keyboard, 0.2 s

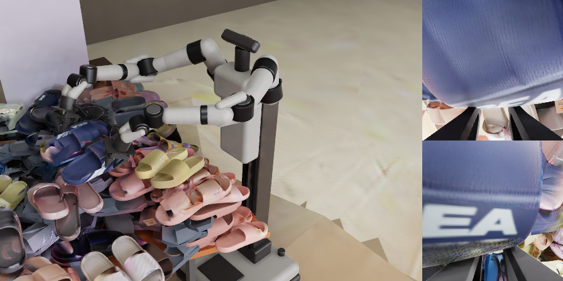R -539 968 1468, -21 89 -40, -44 -45 -78, 20. L -344 1000 1315, -46 89 3, 82 41 40, 28. Base. Camera 1382, 0 56 83, 100 0 0

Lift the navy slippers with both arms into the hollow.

R> d5 r6 s10 k1 L> a3 r9 w3 e1 j1 z2 B 0 0 0.1
